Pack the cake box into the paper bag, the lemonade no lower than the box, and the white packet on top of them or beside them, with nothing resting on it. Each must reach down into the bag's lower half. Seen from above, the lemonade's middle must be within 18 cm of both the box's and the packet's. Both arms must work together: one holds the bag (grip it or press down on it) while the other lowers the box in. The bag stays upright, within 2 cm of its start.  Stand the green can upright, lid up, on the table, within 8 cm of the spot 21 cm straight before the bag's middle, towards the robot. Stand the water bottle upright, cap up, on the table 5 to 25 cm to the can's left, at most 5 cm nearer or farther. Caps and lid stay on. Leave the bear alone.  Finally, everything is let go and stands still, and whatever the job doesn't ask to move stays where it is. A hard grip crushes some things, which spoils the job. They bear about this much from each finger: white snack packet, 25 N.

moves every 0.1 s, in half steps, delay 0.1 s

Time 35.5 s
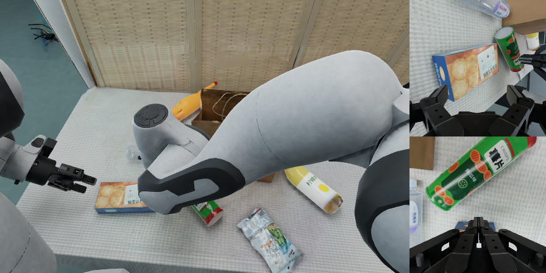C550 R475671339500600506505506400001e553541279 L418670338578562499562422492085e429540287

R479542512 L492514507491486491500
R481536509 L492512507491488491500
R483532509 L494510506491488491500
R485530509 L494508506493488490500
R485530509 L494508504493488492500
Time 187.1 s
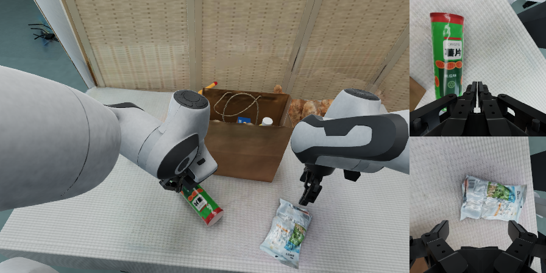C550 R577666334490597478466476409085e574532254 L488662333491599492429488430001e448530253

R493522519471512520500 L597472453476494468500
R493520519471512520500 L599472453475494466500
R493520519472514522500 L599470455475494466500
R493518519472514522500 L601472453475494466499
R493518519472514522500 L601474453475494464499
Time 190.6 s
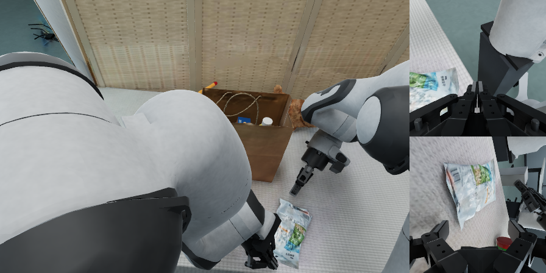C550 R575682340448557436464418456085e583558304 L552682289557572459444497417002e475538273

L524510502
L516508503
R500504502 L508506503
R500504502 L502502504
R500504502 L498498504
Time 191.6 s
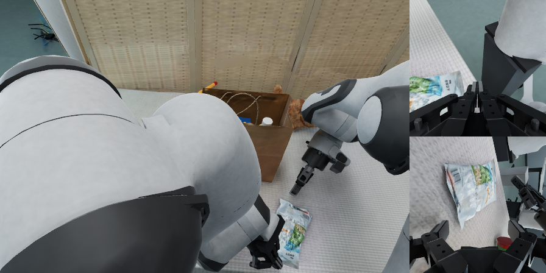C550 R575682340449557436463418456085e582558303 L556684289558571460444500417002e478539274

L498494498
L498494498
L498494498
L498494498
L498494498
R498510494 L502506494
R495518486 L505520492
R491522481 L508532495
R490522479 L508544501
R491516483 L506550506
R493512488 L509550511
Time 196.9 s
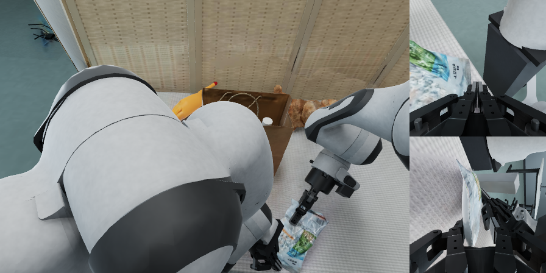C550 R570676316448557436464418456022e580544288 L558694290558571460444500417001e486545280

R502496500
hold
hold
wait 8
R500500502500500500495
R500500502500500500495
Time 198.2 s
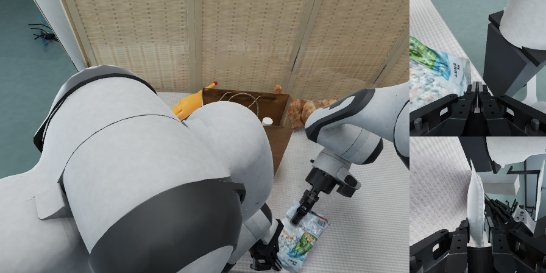C550 R570675316448557436464418455022e580544287 L558694290558571460444500417001e486545280

R500500502500500500495
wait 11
R496492496
R491484491
R491484491
R491484491
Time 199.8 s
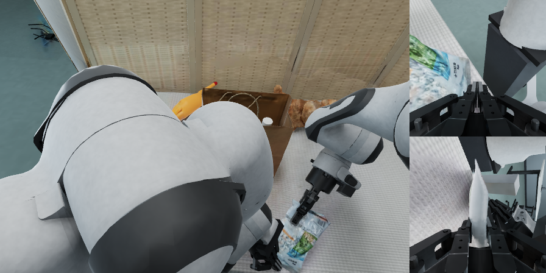C550 R570675316448558436464418455017e580544287 L558694290558571460444500417001e486545280

R493486490
R493488490
R493490488
R493490488
R493492488
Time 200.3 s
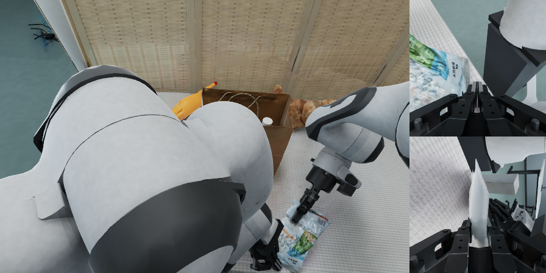C550 R570674317448558437464418455017e580543286 L558694290558571460444500417001e486545280

R493492488
R495494490
R495496492
R495498492
R496500494
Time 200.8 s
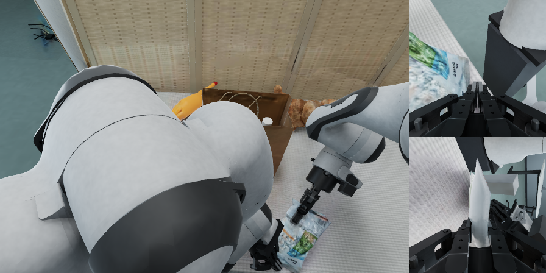C550 R570673316449558437464419455017e579542285 L558694290558571460444500417001e486545280

R496502494
R496502494
R496502494
R498502494
R498502496
R498502496
R498502496
R498502496
R498502496
R498502496498500500505
R498502496498500500505
R498502496498500500505
R502502504
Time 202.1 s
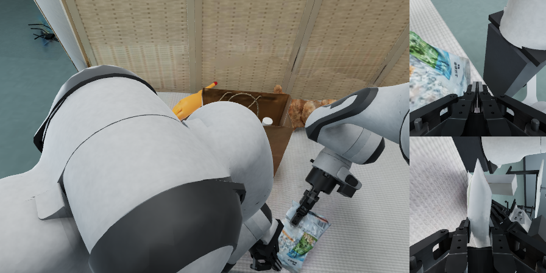C550 R569673315449557436464418456022e579542285 L558694290558571460444500417001e486545280

R505502508
R505502508
R505502508
R505502508
R505502508
R505502508
R505502508502500500493
R505502508502500500493
R505502508502500500493
R502498504
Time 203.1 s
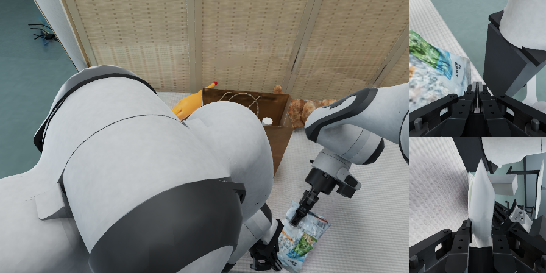C550 R569673315449558436464418456016e579542285 L558694290558571460444500417001e486545280

R502498504
R502498504
R502498504
R502498504
hold
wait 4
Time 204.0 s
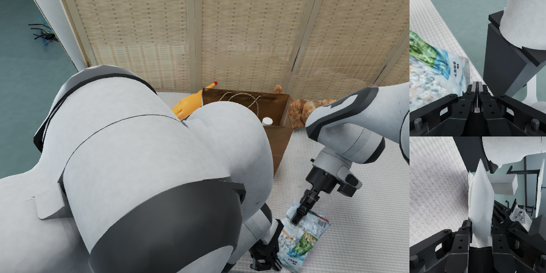C550 R569673315449558436463418455016e579542285 L558694290558571460444500417001e486545280

hold
R500502500500500502504
R500502500
R500502500
hold
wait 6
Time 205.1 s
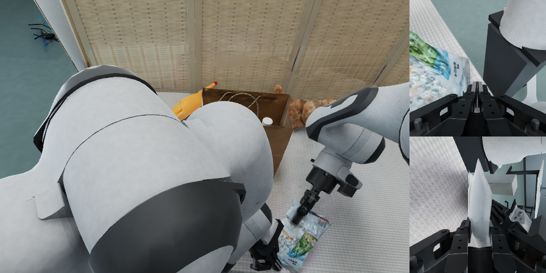C550 R569673315449557436464418455020e579542285 L558694290558571460444500417001e486545280

R498500500500500500494
R498500500500500500494
R498500500500500500494
hold
hold
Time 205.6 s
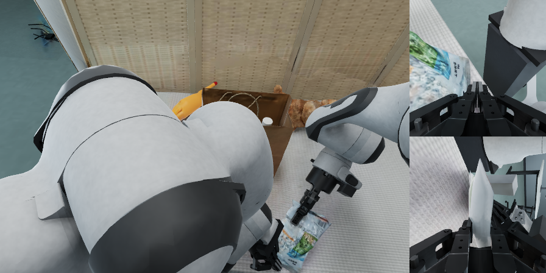C550 R569673316449557436464418455015e579541283 L558694290558571460444500417001e485545280

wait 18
R500474506512496493500 L496490502
R503448514525490488500 L492482503
R503444518531486484500 L481456515
R507446516537484479500 L472430526
R513458513536486477500 L460406535
R519478507529490480500 L462410531
R523488506527490480500 L458402529496500502499
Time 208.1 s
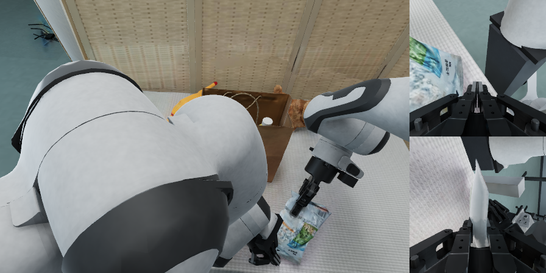C550 R567664319457570443464429440014e577536272 L555688295558572462444502417001e481542277

R527498510527490480500 L456400523496502504499
R529500518530490478500 L451394522496504506499
R525500518527492480500 L459410513494502504499
R526496520529490480500 L449412514499504508499
R526494522531490480500 L437416515501506516499
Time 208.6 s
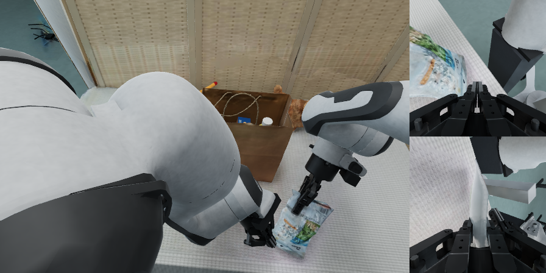C550 R568662320464578449464438431014e575533264 L551676302555575463443502418001e470536272

R526492526534490477500 L429414521504508522499
R524492522529492482500 L441426514501504516499
R524492522531492482500 L431436515503504516540
R524492524531490480500 L415448514505506520540
R526494526534490477500 L401454519506508524540
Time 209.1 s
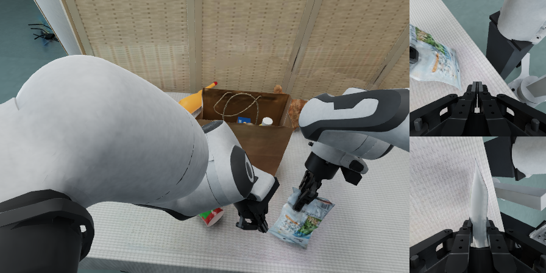C550 R569661323473587459465451420014e574531255 L541665309545583467438501421014e459532264

R522494522529492482500 L417460512503504520540
R520494525531492482500 L413468514503504520540
R522494526533490482500 L405478513506504524540
R522494530535490479500 L391486518506506526536
R520494525529492482500 L409486511504504522524
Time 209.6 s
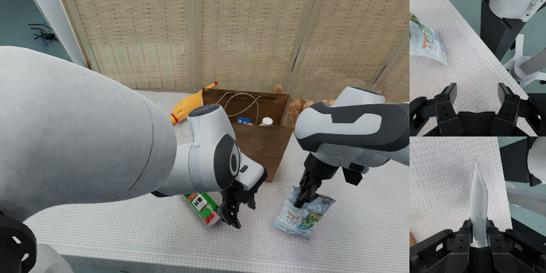C550 R570660325481593469467464413014e573531248 L530662315534589470435500424066e453531260

R520494525529492482500 L407486511506504522513
R520494527533490482500 L401488513508504524500
R520496531535490481500 L391488516508504527500
R516494527531492484500 L408486509506502522500
R516494527531492484500 L405486511508502524500
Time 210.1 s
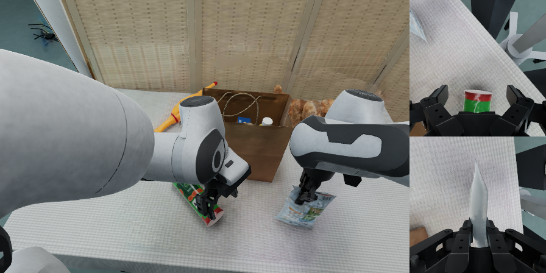C550 R571660327490598481470478407014e573531242 L516662321522594475431497428084e450531258

R516494529533490484500 L399488513508502525500
R516494531535488483500 L389490518510502527500
R514494527531492486500 L407488511508500524500
R512492521523496488500 L403488511508500524500
R511490519518498493500 L399488513510502525500
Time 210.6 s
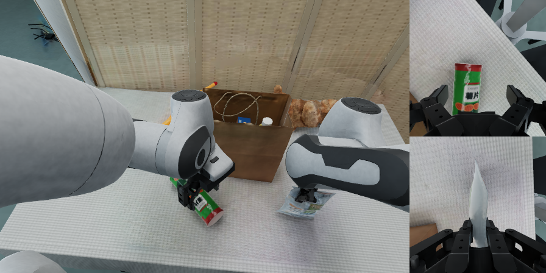C550 R572661329497600493475492403014e572531237 L502662327510598481428494431084e448531256

R511488519514498493500 L387490518512502529500
R514488521514500495500 L407488511510500523500
R512488521514500495500 L405488513510500523500
R511490515510500495500 L399490515512502525500
R509494507506500498500 L389490520514502529500
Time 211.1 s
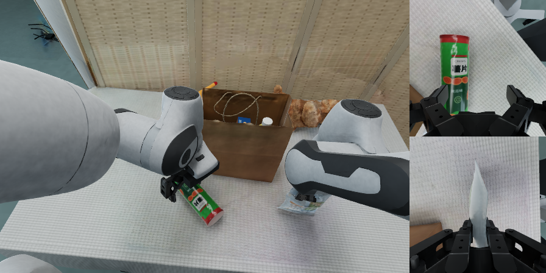C550 R573660331499600498476498403014e572531235 L489663332498599487426490434084e447530254

R506496504 L407490513512500525500
R504500502 L407490515514500525500
L403492519516500525500
L395492522518500527500
L409492515516500523500
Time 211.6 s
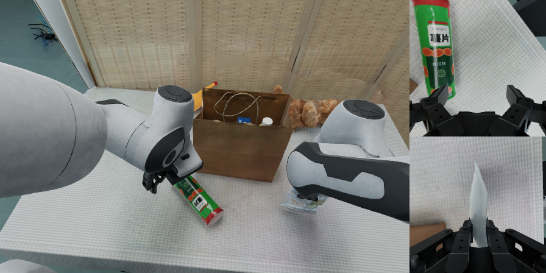C550 R574660332500600500476500403014e572531234 L472663339484599495424484437084e447530254

L419490510514500521500
L428490507513498519500
L432490507513498519500
L438490504513498517500
L444490502511498515500
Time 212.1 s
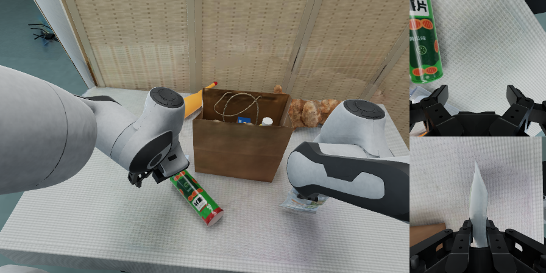C550 R574660332500600500476500403014e572531234 L463664343477597500423482438084e447530254

L450490500509496513500
L454488499509496513500
L456490499509496513500
L458490499509496513500
L458492497509496513500
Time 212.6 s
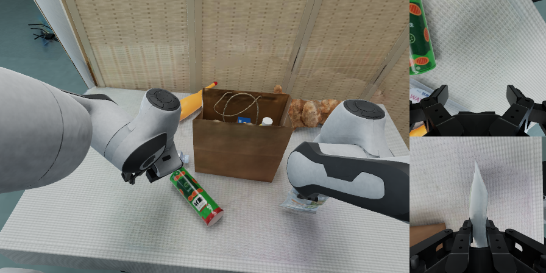C550 R574660332500600500476500403014e572531234 L458663345473596503423481439084e447530254

L462492497509494511500
L468492494507494510500
L471492492507494510500
L473492492507494510500
L475492492507494510500
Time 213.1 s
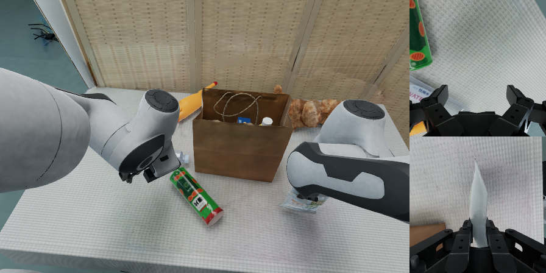C550 R574660332500600500476500403014e572531234 L457663345471596505423480439084e447530253

L475492492507494508500
L477492492504494506500
L483490493504496504500
L490490495
L496492496
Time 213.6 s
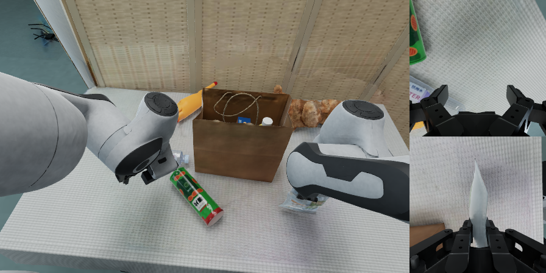C550 R574660331500600499476499403014e572531234 L453663345468595506425479437084e447531252

L500496496
hold
hold
hold
hold
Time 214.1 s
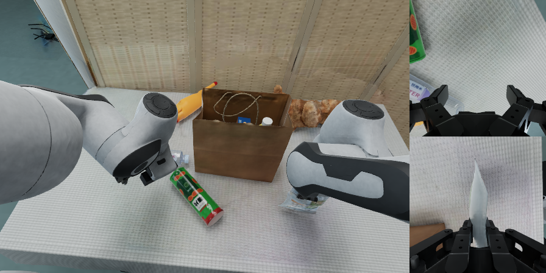C550 R574660332500600500476500403014e572531234 L453662344468595507425480436084e447531250

hold
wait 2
R494458504 L502502504
R487416509 L502502504
R483378511500490500500 L502502504
R479352510502482502500 L502502504
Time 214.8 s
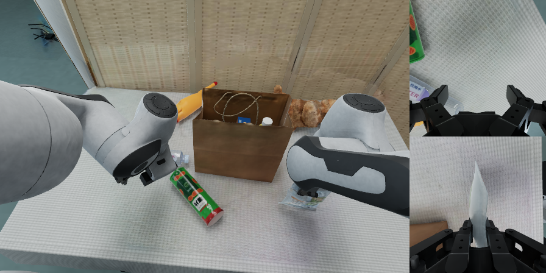C550 R573656334500600499476499403014e572531233 L453662344468594507426479436084e447531250

R476342504504470502500 L502502504
R478344500504460504500 L502502504
R478350496504456504500 L502502504
R480354495502454506500 L502502504
R478358498502454504500 L502502504
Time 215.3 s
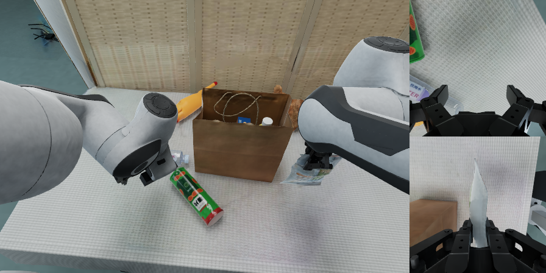C550 R569626339499600502500502400014e574533222 L453662344468594507426479436084e447531250

R478358500502454504500
R476358500502454504500
R476358500500452504500
R468360506500452504500
R461364513500452506500
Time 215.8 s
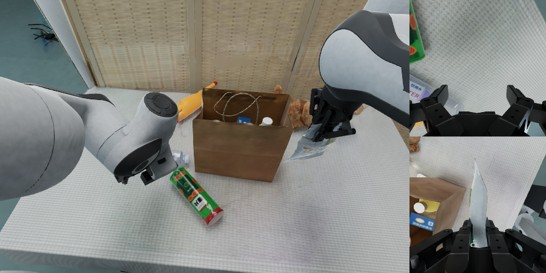C550 R565600342496600504529505404014e576534220 L453662344468595507426479437084e447531251

R442380530500452506500
R425398546498452506500
R416430556496456506500
R412456560494458506500
R418474556492464505500
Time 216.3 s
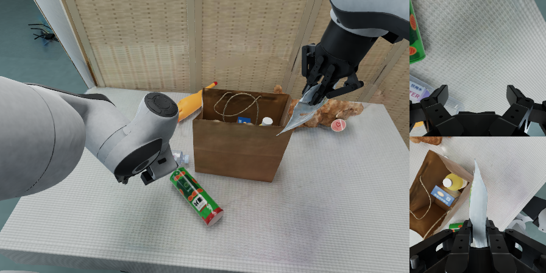C550 R554582351494600507554509416014e577532229 L453663344468595507425479437084e447531251

R420484552492464505500
R417486550494464506500
R419486544496466506500
R419486544496466506500
R417486546496466506500
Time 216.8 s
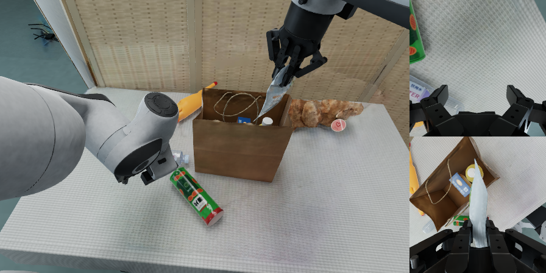C550 R542583362493600504569508428014e574531243 L453663344468594506426479437084e447531251

R419486546499466508500
R417486548499466508500
R419486548499466508500
R423486546498468506500
R440484530498476506500
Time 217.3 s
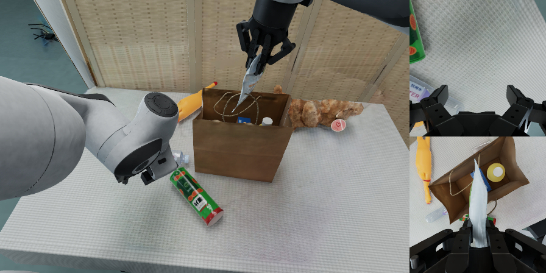C550 R529584372491600503582509443014e569531255 L453663344468594506426479437084e447531251

R448484524496482506500
R455482515496488506500
R459480511496490506500
R460478505496490506500
R464478501494492506500
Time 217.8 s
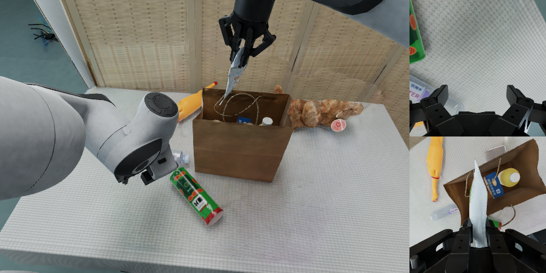C550 R521585380491600504586510450014e565534264 L453663344468594506426479437084e447531251

R470480498494492506500
R472480496494492506500
R474480496494492506500
R473480494496492506500
R473480494496494506500
